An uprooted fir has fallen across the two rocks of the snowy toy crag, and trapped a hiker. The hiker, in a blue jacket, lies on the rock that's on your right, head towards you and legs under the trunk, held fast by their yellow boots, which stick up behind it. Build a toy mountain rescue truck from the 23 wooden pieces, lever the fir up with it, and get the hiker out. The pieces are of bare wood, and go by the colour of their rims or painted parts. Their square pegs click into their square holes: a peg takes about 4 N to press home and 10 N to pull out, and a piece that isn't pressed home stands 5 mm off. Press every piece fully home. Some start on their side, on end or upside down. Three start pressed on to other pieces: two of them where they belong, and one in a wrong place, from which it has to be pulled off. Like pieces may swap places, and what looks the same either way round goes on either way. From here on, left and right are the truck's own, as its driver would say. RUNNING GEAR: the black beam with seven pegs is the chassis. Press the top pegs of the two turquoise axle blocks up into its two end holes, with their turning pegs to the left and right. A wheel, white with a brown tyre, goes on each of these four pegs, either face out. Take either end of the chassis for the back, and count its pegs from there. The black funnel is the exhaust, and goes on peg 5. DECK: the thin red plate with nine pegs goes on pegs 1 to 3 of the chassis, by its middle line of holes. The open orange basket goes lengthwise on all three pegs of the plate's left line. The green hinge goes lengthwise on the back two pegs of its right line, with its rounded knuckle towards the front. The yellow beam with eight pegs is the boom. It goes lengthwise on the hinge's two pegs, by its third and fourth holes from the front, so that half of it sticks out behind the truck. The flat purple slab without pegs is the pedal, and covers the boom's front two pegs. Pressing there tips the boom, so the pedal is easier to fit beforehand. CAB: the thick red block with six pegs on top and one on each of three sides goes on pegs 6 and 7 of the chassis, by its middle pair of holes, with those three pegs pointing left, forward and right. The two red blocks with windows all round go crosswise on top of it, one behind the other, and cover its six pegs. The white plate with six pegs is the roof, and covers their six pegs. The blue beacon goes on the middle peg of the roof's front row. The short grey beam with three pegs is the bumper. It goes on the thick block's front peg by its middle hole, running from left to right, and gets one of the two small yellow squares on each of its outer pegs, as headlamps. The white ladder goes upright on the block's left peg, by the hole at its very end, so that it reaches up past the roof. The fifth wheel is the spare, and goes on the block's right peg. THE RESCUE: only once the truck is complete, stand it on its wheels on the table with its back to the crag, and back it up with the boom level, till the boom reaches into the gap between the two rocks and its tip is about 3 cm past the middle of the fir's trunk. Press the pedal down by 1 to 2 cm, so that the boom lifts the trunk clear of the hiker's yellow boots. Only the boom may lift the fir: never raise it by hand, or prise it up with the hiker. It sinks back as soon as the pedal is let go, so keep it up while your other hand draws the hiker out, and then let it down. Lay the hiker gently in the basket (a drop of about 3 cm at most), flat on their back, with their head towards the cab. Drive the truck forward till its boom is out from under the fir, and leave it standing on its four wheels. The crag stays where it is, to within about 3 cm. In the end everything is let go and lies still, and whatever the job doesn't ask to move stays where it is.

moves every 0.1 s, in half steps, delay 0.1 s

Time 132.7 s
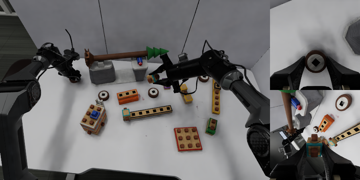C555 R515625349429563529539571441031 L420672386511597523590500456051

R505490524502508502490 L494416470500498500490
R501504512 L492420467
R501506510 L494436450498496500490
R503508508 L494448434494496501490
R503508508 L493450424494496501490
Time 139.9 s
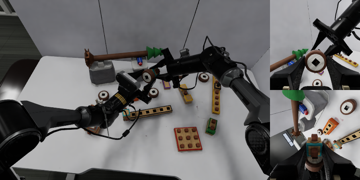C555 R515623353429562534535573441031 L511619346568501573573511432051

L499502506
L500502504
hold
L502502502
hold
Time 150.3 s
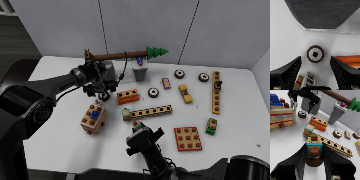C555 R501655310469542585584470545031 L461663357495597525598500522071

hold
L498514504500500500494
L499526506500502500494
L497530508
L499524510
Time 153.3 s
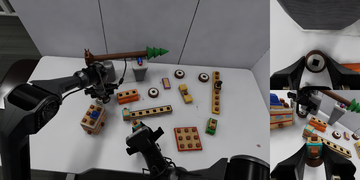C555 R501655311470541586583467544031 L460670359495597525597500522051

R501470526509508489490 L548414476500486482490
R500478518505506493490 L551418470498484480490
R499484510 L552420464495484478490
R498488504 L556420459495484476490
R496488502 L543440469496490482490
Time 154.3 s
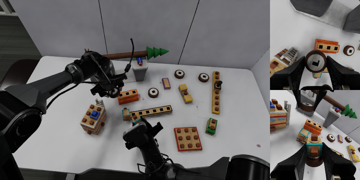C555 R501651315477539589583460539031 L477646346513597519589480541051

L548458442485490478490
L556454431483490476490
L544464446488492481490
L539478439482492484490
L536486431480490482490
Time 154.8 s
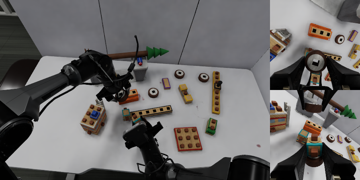C555 R501650315476539589583461539031 L485640337524596513582472549051

L536488427478490482490
L531488438482492486490
L528492450486494488490
L523498459489496491490
L522500465491496491490
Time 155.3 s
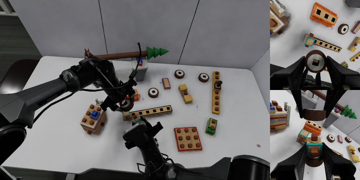C555 R501651315476539589583461539031 L490640326531595503577473558051

L521498471493496493490
L517496476493498493490
L518494478495498493490
L516494478495498493490
L516494478495498493490
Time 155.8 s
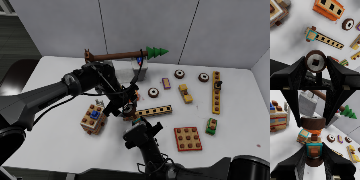C555 R501651315476539589583461539031 L493641321534594499574474562051

L516494480495498495490
L512492484
L511492489
L507492491
L507490493
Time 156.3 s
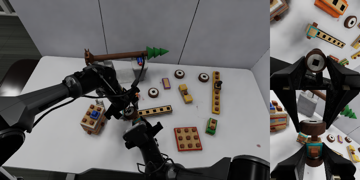C555 R501651315476539589583461539031 L494642319534594498573474563051

L507490493
L507490493
L507492495
L504494496
hold
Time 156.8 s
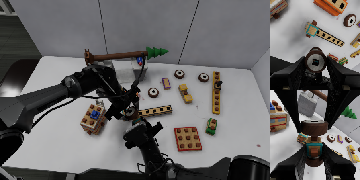C555 R501651315476539589583461539031 L495641318536593498573473563051

hold
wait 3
L500506502
L500512502500502498490
L502512502
L504512500
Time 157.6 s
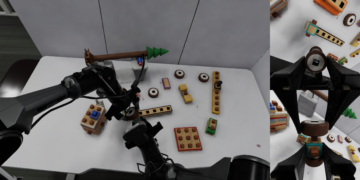C555 R501651315476539589583461539031 L495641318537593498573473563051

L502508502
L502510502
L502508502
L502508502
L502510500
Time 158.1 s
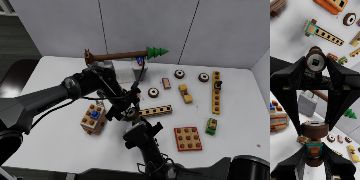C555 R501651315476539589583461539031 L495642318537593498573472563051

L502510502
L502510500
L502508500
L502506500
L500506500
L500506500
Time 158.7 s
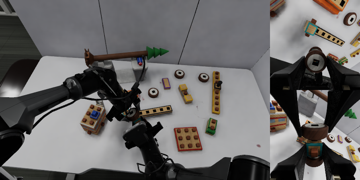C555 R501651315476539589583461539031 L496643318537593498573472563051

L502506500
L502506500
L502504498
L502504498
hold
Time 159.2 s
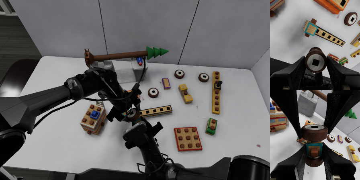C555 R501651315476539589583461539031 L496643318537593498573472563051

hold
hold
L504508498
L510512497
R493478505508500503490 L509520491498500502490
R485456508515498506490 L508526485494502503490
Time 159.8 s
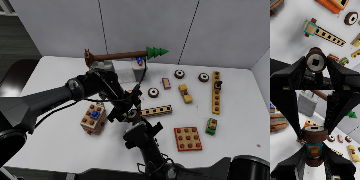C555 R501651315477540589583461539031 L497644318537593498573472562051

R481444512519498508490 L506528481493502505490
R482432514523498509490 L503530477491504505490
R482434514523500509490 L502526480491502505490
R482438514521500510490 L502524480493502505490
R482438514522500512490 L502524480493502505490
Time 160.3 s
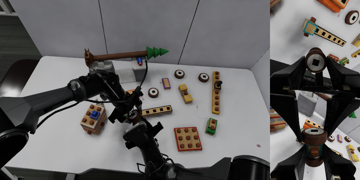C555 R501651315477540589583460539031 L498645317537593498573472562051

R482438514522498512490 L500524482493502505490
R485452512517498508490 L498518486495502505490
R489464509513500507490 L499512490494500503490
R493476507509500505490 L497510492
R495482505508498503490 L497506494496500502490
R496486504506498503490 L498504496
R498492502504500504490 L496502498498500502490
R500496502502500502490 L496500500
R502502502 L496498502500500500490
R502508500500500500490 L496496502
R504508500 L494496503
R504506500 L496496504
R502506500 L496496502
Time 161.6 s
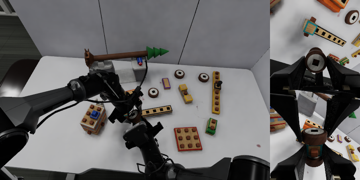C555 R501651315477539589583460539031 L497645317537593498573472562051

R502506500 L496496502
R504506500 L496496504
R504506500 L495496505
R504506500 L496496502
R504506500 L498496502
R504506500
R504506500
R502506500
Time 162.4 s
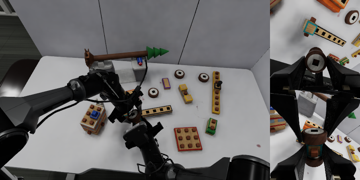C555 R501650315477538589584461539031 L497645317537593498573472562051

R502506498
R502506498
R502506498
R502506498 L500498502502498500515
R502504500 L500498502500498500515
R502504500 L500500500500498500511
R502506498
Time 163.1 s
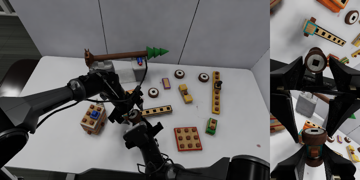C555 R501650315477538589584461538031 L497645318537593498573472562064

R500506498
R500504498
R500510496496496500490 L492482499
R499516494496494502490 L484464500
R490510483490486503490 L465450490500502500500
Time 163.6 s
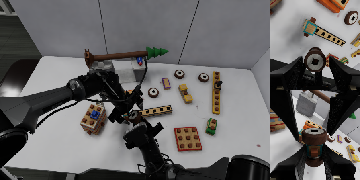C555 R501651315476538589583461540031 L497644318537593498573472563064

R483502478486482504490 L447446480
R484496482488484503490 L453458479
R483484478488482503490 L445480464
R483478472486480504490 L438496453
R482478466484476502490 L433502445
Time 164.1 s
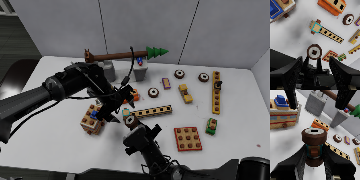C555 R498652309464546581577465554031 L486634312538592498572472563064

R481478458484472500490 L435504443
R482478452483468496490 L437508441
R487480457485472496490 L448508450
R488482453485468492490 L472506471
R492484447485464490490 L490504487
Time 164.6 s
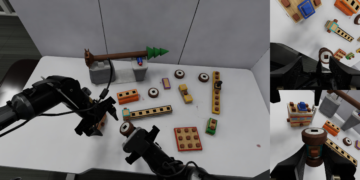C555 R495648301450555567564471571031 L474634302537593498573472562064

R493490444484460484490 L499504494
R498494446484460482490 L500504496
R504500451485460476490 L500504498
R509502457485462476490 L500504498
R514502466487464473490
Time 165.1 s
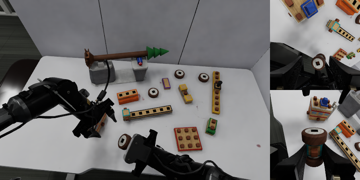C555 R495649291444569546540474588031 L474634302537593497573472562064

R519504472489466471490
R526506479488466469490
R532510482488468467490
R537512490488470465490
R539514493488472463490
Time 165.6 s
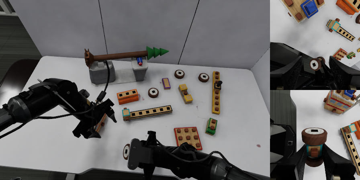C555 R501652285454585524510478597031 L474635302538593497573472562064

R542520499487474461490
R545526503487474459490
R543532509487476459490
R544532513485476459490
R542530515485478461490
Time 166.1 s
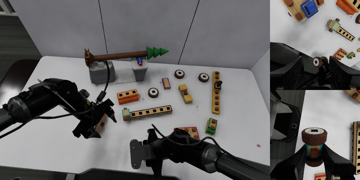C555 R508657286474596511489485598031 L474635302538593497573472562064

R540526515488482465490
R534520514489486471490
R523510509492492481490
R519510506494494487490
R515510504495496489490
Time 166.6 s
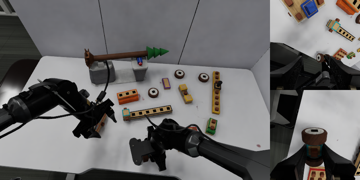C555 R514662289492600503476495597031 L474635302538593497573472562064

R515512506495496489490
R515510506495496489490
R515510506495496489490
R515510504495496491490
R513506505495498493490
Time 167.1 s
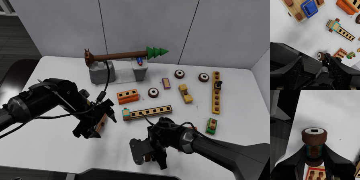C555 R516666290499600501473499596031 L474635302538593497573472562064

R508502503495498495490
R506498501
R504496502
R504496502
R504496502
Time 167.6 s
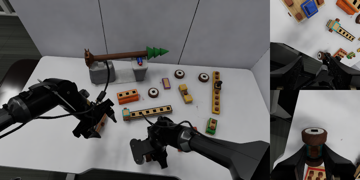C555 R516666290501600500472500596031 L474635302538593497573472562064

R504498500
hold
hold
hold
hold
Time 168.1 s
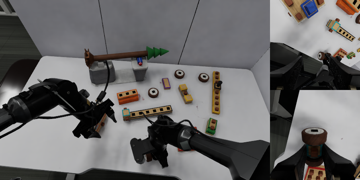C555 R517666290502600499472501596031 L474635302538593497573472562064

R500504498
R500510496502502500490
R500512496
R500512496
R500510496
R500508496
R500506496500500500514
R500506496500500500514
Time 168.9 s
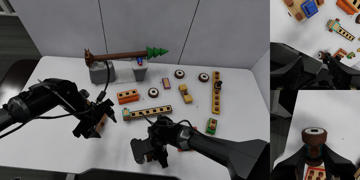C555 R517667290502600499472502596032 L474635302538593497573472562064

R500504496500500500512
R500504498
hold
hold
hold
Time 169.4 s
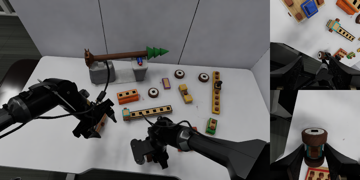C555 R517668290502600499472501596044 L474635302538593497573472562064

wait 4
R500476500 L486500514506500503500
R498454500 L469500528513500505500
R495426505500500502500 L451498542521502508500
R493406509 L439498549525504511500
R493406509500502504500 L441498547525504511500
R481416524497502512500 L437496544524504513500
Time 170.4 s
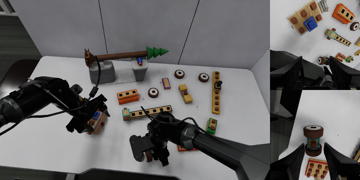C555 R516656291502600499472501596044 L466634309534594509575467558064

R468426540494502519500 L434496542524504515500
R460430551495502525500 L429494543526504517500
R470452536494502519500 L449496532520504512500
R471470542492500521500 L447496530518504514500
R468478554489498525500 L439494531520504516500
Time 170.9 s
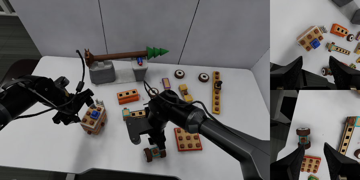C555 R511646299491600498474499597044 L455633316528594521578465553064

R462478569490498531500 L427492533522504519500
R467492576490500533506 L423490531523506521500
R471504578492500533506 L423488529521506524500
R477514579492500533500 L423488527521506524500
R483508556495500525500 L446492519514504516500
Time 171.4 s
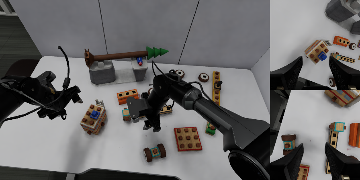C555 R505647314473596492475501597050 L441631321517593533583468546064

R488516552497502523500 L450492516514504516500
R492526555499504522500 L447490514512504517500
R495532559499506522500 L445490513512504519500
R496526555500506518500 L455490511512502517500
R495520543500506516500 L473494507507502511500
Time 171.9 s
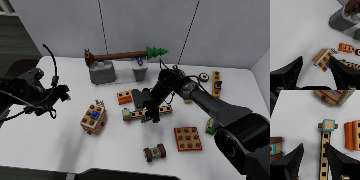C555 R505655324461591488477503597050 L430629324508591541587473542064

R494516535502504514500 L485498506505502505500
R493512529501504512500 L493498505
R495510527503504510500 L496498502
R495504523503504510500 L496498502
R494502521503502510500 L496498502
